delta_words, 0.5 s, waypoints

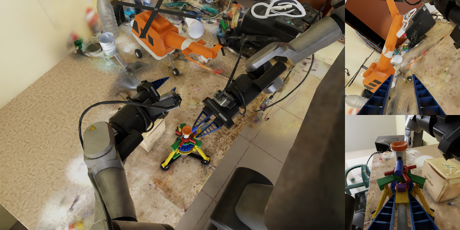R 77 616 276, -74 35 -58, -61 1 79, 21. L -10 542 406, 56 17 81, 51 70 -50, 36. Camera 733, 0 88 48, 100 0 0

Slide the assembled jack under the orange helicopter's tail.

R right 85 up 3 away 125 cw 18 close 21 L right 0 tipaway 0 open 1
